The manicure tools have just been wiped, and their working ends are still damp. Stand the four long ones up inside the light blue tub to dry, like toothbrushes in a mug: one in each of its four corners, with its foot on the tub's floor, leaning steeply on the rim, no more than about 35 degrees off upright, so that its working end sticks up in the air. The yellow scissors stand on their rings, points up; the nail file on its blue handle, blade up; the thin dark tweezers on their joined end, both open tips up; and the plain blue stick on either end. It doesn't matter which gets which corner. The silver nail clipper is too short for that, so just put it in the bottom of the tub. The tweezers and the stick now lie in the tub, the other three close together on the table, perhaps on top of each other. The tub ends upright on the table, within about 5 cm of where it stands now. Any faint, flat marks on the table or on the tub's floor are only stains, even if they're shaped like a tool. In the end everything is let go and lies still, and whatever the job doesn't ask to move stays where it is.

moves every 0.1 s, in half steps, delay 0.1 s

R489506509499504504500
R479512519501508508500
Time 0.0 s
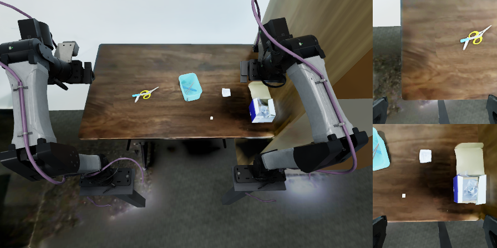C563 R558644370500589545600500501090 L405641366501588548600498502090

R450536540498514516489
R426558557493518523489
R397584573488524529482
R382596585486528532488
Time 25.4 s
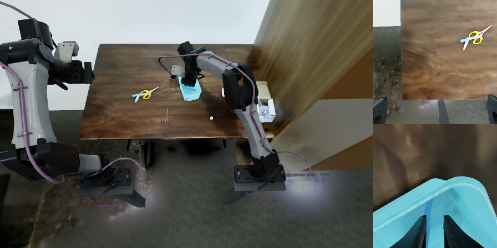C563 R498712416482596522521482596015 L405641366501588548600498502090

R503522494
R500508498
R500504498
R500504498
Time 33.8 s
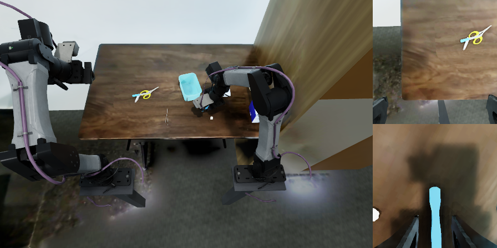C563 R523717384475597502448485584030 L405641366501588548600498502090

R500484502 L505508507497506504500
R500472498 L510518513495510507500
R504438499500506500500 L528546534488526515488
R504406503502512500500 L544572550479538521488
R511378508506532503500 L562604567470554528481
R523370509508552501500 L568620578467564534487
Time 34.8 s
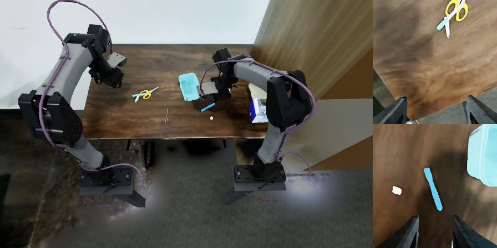C563 R528694383475596511479484597030 L426670382500598519586510451050

R570426489501616506500 L574608583469584534480
R570426489503618508500 L573608576467584534486
R570426489504618513500 L566608567465578532480
R570424493506618515500 L556606550464572529487
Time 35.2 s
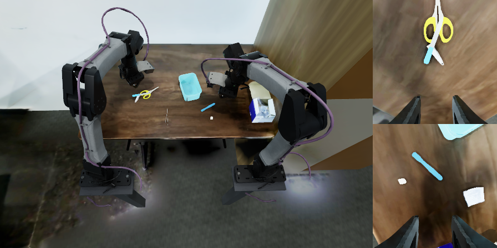C563 R538683381481596522531485594030 L440689398490599506557511419025

R570424493508618519500 L536590529467554524493
R570424493509618521500 L520576513469538520500
R567420495513618524500 L503550494476522515500
R567416497519618527500 L494532485480512511500
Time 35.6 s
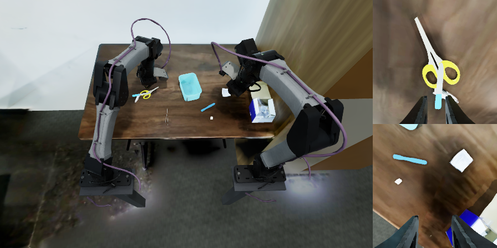C563 R547673378488594531576489564030 L449705407481598499533505406016

R562414502521608527500 L489516478485506508500
R558412506525600528500 L492506481487504506500
R545426510523576521500 L494506483489504507500
R535440511522558515500 L492506483489502507500
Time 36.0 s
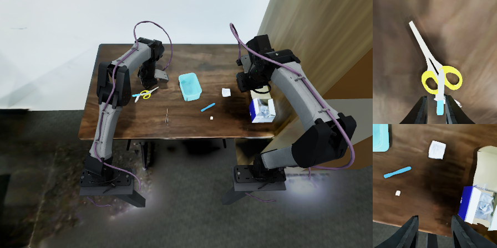C563 R554664376494591540598497520030 L449707407480598496531503405016

R522458513517536508500 L492510481489502507500
R516470518514522502500 L492510481489502507500
R513474520512514500500 L492510481489502507500
R511478522512510498500 L492512481489502507500
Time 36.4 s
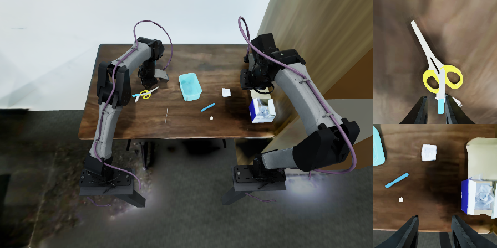C563 R556661375496591542600502505030 L449707407479598497530503405016

R511480522512510498500 L492512481489502507500
R509480521512508498500 L492510481489502507500
R509478521512508498500 L492510481489502507500
R509478521512508498500 L494512481489502507500
R509478521512508498500 L494512481489502505500
R509476521512508498500 L494512481487502504500
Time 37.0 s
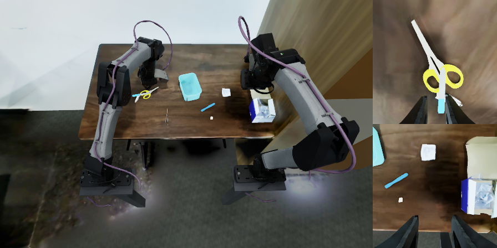C563 R556662375497591541600502504030 L449707407479598497530503405016

R509476521514508498500 L494512481487502504500
R508478519512508498500 L494512481489502505500
R508482517510506499500 L495510479489502505500
R506482517510506499500 L495510479489502505500
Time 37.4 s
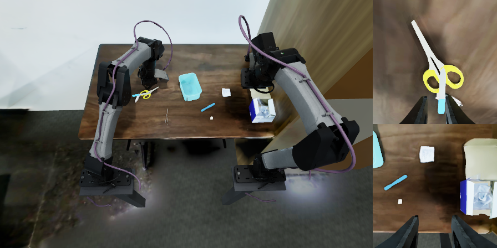C563 R557661376498591542600501503030 L449707407479598497530503405016

R506482517510504499500 L495510479489502505500
R504482517510504499500 L495510479489502505500
R504484517510504499500 L495510479489502505500
R504484515510504499500 L494510481489502505500
R504484515510504499500 L494510483489502505500
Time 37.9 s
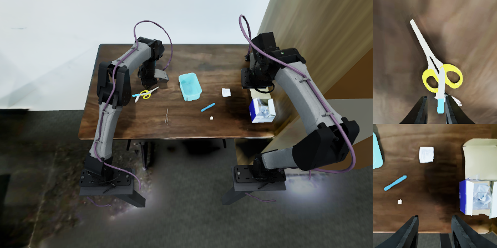C563 R557661376498591542600501503030 L449707407479598496530502405016

R504484517510504499500 L496510487491502505500
R504484515510504499500 L497508492494502503500
R504484515510504499500 L499504496
R504484517510504499500
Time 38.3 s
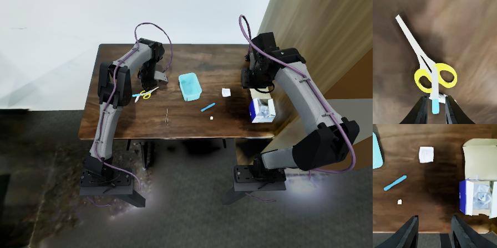C563 R557661376498591542600501503030 L448708405477597492530499405016

R504484515510504499500
R504484517510504499500 L500506502
R504484515510504499500 L499514504502500500500
R504484515510504499500 L499524506
R504484515510504499500 L499534506
R504484515510504499500 L499534506
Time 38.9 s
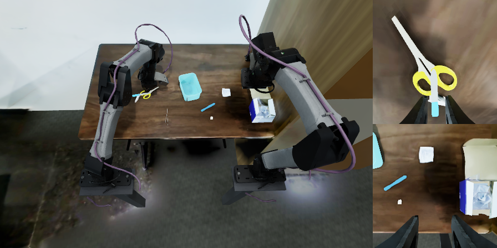C563 R557661376498591542600501503030 L448710405477597492529499404016

R504484515510504499500 L499534506
R504484515510504499500 L499532506
R502484514510504499500 L501530506502500500500
R501486510508502499500 L499526506
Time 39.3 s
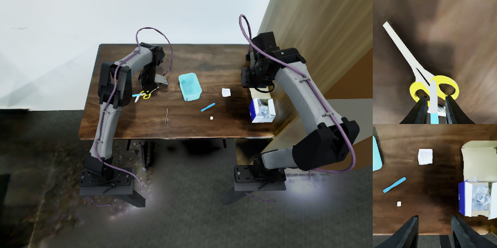C563 R558660377499590544600500502030 L448714405477597492529499404016

R501488508 L499522504500500502500
R499490506 L500516502
R499490504 L498512502
R499492504 L499508504
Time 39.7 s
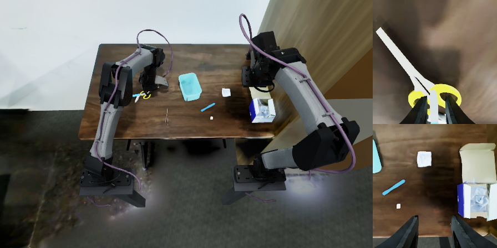C563 R558660377500589545600500501030 L448716405477597492529499404016

R499492504 L501506504
R499492504 L501506504
R499492504 L501506504
R499492504 L499506504
R499492504 L501506504
R500492502 L501504504
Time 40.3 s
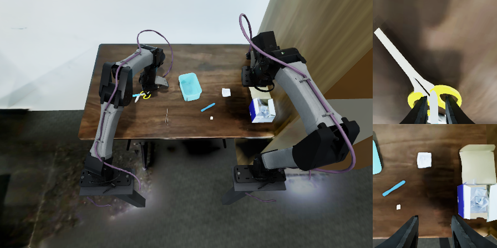C563 R558660378500589546600500501030 L448716405477597492529499404016

R498494500 L499504504
R498494500 L499504504
R498494500 L499504504
R500494500 L501504504
R500494500 L501504504
R498494500 L501504504
R498496500 L499504504
R498496500 L499504504
R500496500 L501504504
R498496498 L501504504
R498496498 L501506504
R498496498 L499506504
R500496498 L501506504500500500495
R500496498 L501506504500500500495
L502506502500500498494
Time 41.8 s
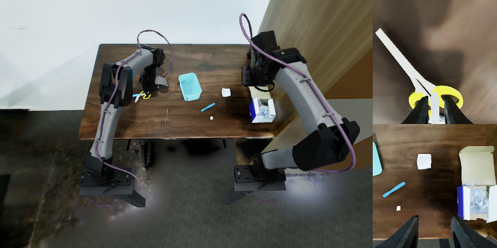C563 R558659378500589546600500501030 L448716405476597492529499404013

L502506500500500498495
L502506500500500498495
L502506500500500498495
L502506500500500498495
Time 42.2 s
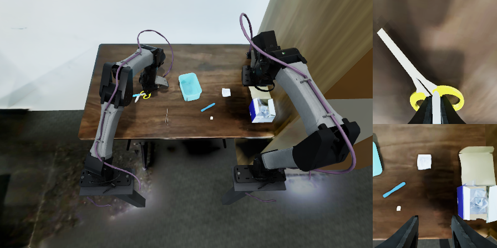C563 R558659378500588547600500501030 L448716405476597492529500404007

L502506500500500498495
L502506500500500498506
L500504500
hold
hold
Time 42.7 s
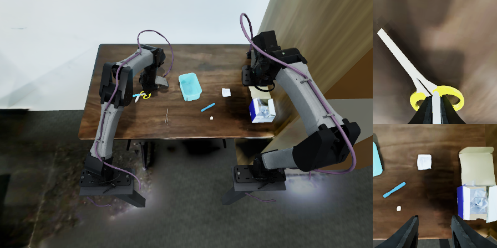C563 R558659378500588547600500501030 L448716405476597492529500404007

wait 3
L500494500
L500486498
L500460500504498499500
L501434504508498497500
L516400514523492491500
L531368524538486485500
L565342541562474472500
L596334555580464460500
L623344561586456445500
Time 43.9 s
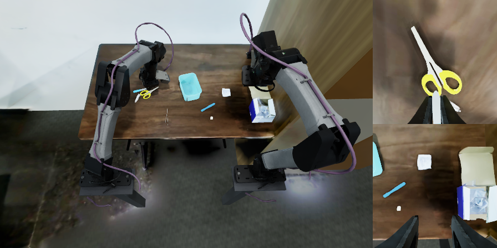C563 R558659378500588547600500501030 L452705407481598506534512407007

L639358565588452433500
L642366567586450419500
L642360569583452410500
L643344574580456400500
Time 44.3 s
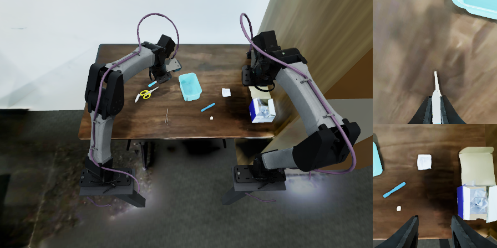C563 R558659378500588547600500501030 L470692411500592539555532423007

L647328578579460392500
L645330574574468387500
L642334567568474384500
L619368558556482399500
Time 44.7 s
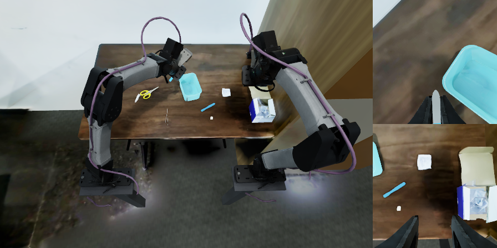C563 R558659378500588547600500501030 L490683418525571565579524443007

L598396551546488411500
L565444539533494436500
L541496528522496459500
L522526517513498476500
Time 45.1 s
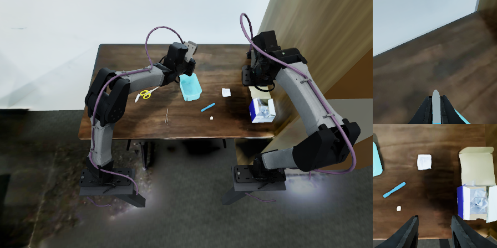C563 R558659378500588547600500501030 L503677423541547578587505451007

L517526512511500481500
L515506510512500483500
L515490510512500485500
L511478510510500487500
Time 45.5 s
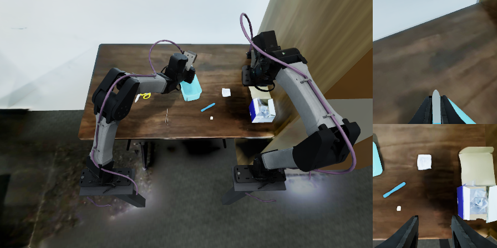C563 R558659378500588547600500501030 L503689423542547578587503452007

L509476507505500491500
L509474505505500491500
L509474505505500491500
L509474507505500491500
L509474505505500491500
L509474505505500491500
L509474505505500491500
L509474505505500491500
L509474505505500491500
L509476507505500493500
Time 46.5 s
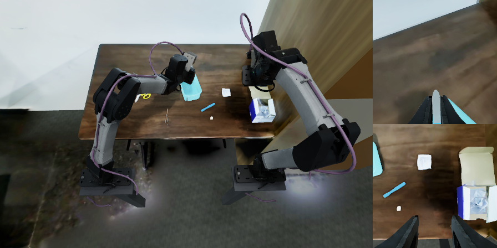C563 R558659378500588547600500501030 L503689423542546578588502452007

L507476505505500493500
L505480505505500495500
L505480505
L505482505
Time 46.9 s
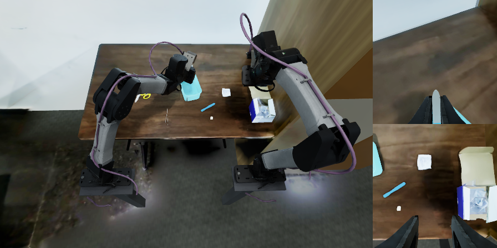C563 R558659378500588547600500501030 L504688423543545579588501452007

L503484504
L503484504
L503484504
L503484504
L503484504
L503484504
L504486503
L504486503
L504488503
L504488503
L504488503
L502488502
L502488502
L502488502
L502488502
L502488502
L504488503
L503494504
L505500505
L509518507
L511536508
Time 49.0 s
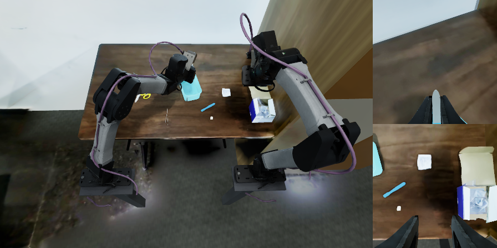C563 R558659378500588547600500501030 L504687424543543579588500452007

L511552506
L510560503
L505550505
L501538506
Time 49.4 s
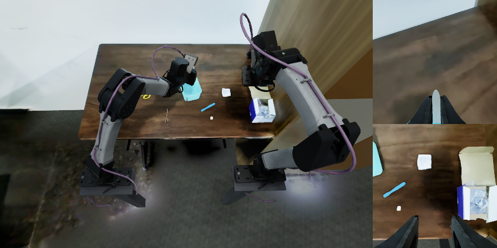C563 R558659378500588547600500501030 L506693424544543579587500451007

L499528506
L499524504
L497520504
L498520502
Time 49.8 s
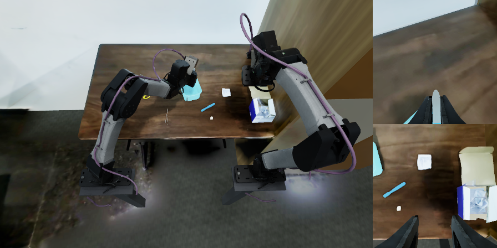C563 R558659378500588547600500501030 L506696425544542579587500451007

L496520501
L496520501
L496522501
L496522501
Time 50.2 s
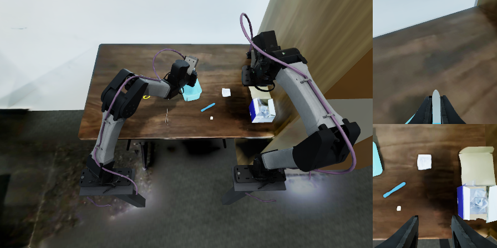C563 R558659378500588547600500501030 L506695425544541579587500451007

L496522501
L496522501
L496522501
L496522501
L496518499
L496510501
hold
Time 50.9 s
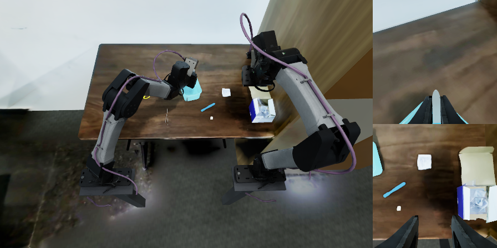C563 R558659378500588547600500501030 L506698425544543579587500451007

hold
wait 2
L498498502500498500525
L498498500500500500525
L500500500500500500516
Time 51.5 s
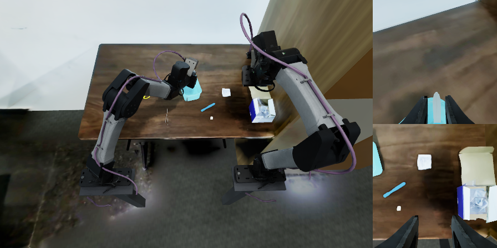C563 R558659378500588547600500501030 L506698425544543579587500451023

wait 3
L496482497
L495464495
L489428488
L487394480500500502500
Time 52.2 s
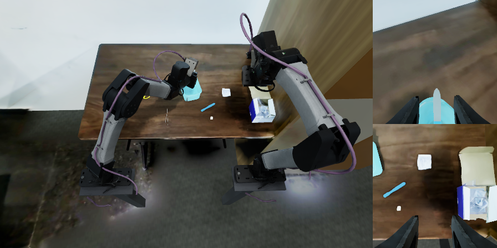C563 R558659378500588547600500501030 L506698425544544579587500451031

L468378471493498507500
L448378465486496514500
L415426456470492526500
L388478449455490538500
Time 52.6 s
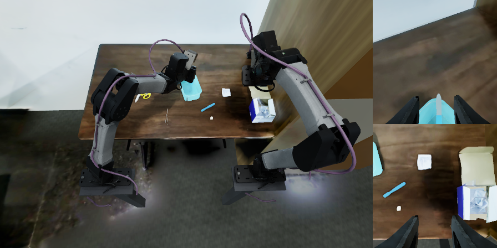C563 R558659378500588547600500501030 L503684421543547577587501451031

L358524443439486546500
L345546435431486551500
L343556424425488550500
L344558416419492548500
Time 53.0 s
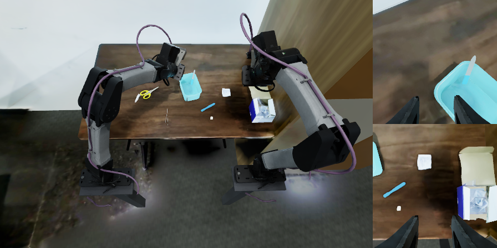C563 R558659378500588547600500501030 L485686418526572564591505458031

L345560411416492543500
L345572405410494540500
L346584397402494537500
L349582389399496533500
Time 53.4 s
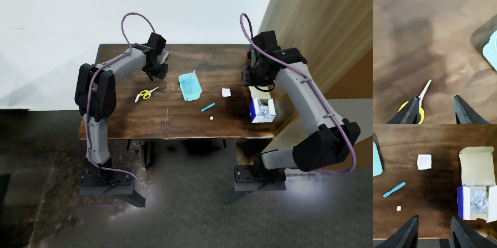C563 R558659378500588547600500501030 L463692413507592539593508464031

L365566393404496525500
L380552399409496520500
L413546414421498514500
L440544423432500511500
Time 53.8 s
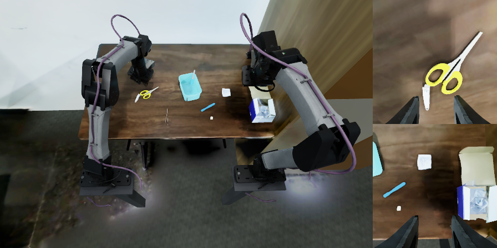C563 R558659378500588547600500501030 L443703408494600502595506468031

L467534431447502507500
L485520444461504505500
L493502451471504502500
L494492457478504501500
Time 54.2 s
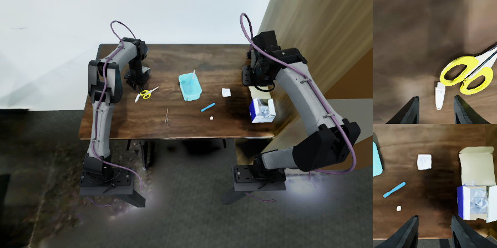C563 R558659378500588547600500501030 L437711405491598484595504469031

L495490459480502499500
L495492459480502499500
L495492459480502499500
L495494461482504502500
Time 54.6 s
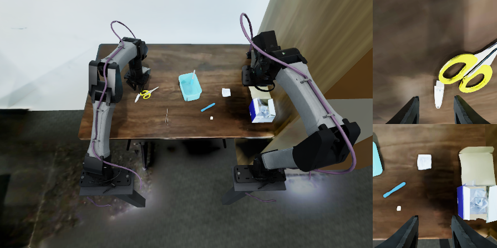C563 R558659378500588547600500501030 L437711405491598483595503469031

L497494461482504502500
L495494461482504502500
L495494461482502502500
L493494461482502502500
L495494461482502502500
L495494461482502502500
L495494461482502502500
L493494461482502502500
L493494461482502502500
L495494465482502502500
L496494467484502502500
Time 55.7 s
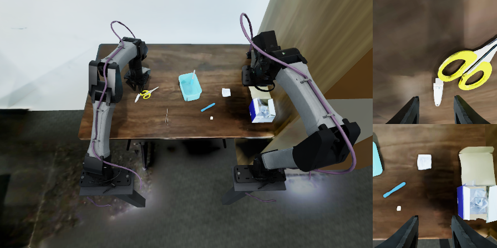C563 R558659378500588547600500501030 L437711404491598482595503469031

L496496467484504500500
L496496467486502500500
L496496467486502500500
L496496467486502502500
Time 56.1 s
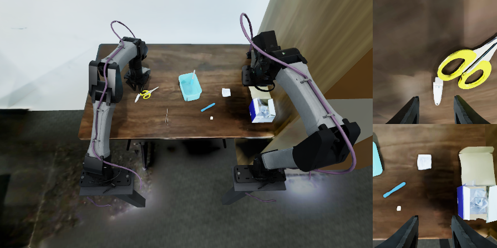C563 R558659378500588547600500501030 L437710404491598482595502468031

L496496467486502502500
L496496467486502502500
L494496469486502502500
L494496469486502502500
L494498471486502500500
L496498473488502500500
L497498475488502500500
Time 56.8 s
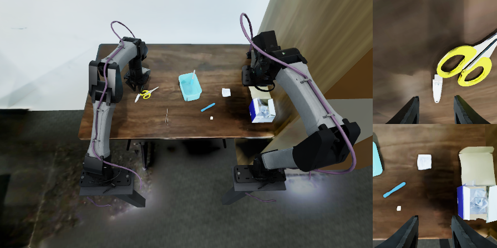C563 R558659378500588547600500501030 L437710403491598480595502468031

L497498475488502500500
L497498475488502500500
L497498477490502501500
L497498477490502501500
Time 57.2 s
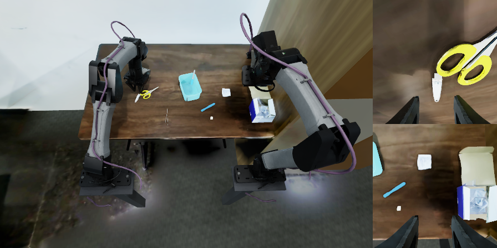C563 R558659378500588547600500501030 L437710403491597479595502468031

L497498477490502501500
L497498477490502501500
L497498477490502501500
L497498477490502501500
L497498479490500501500
L498500484492500501500
L499500490
L499500494
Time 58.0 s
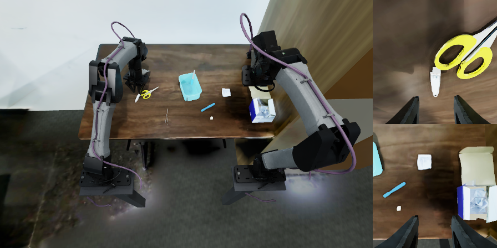C563 R558659378500588547600500501030 L437710401491597476594501467031

L499502496
L501502496
L501502496
L501502506506502497500
L502500516517504494500
L504502519526506489495
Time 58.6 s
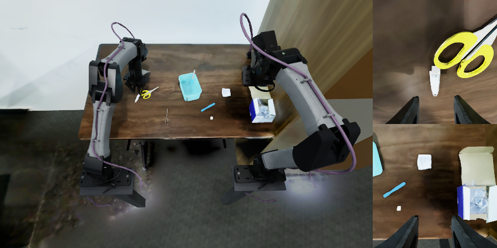C563 R558659378500588547600500501030 L437711400490596475594501467031

L506490529538506485495
L507478535540506485500
L505478541538504489500
L503486541529502492500
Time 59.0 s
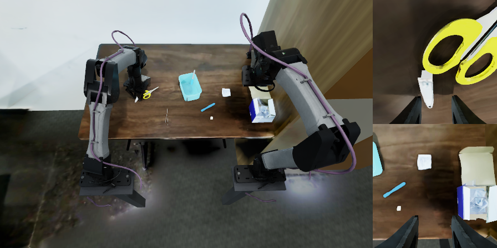C563 R558659378500588547600500501030 L437716397493598480593499464027

L500496528519500496500
L501492524513498496500
L499490520510498497500
L500496516506498497500
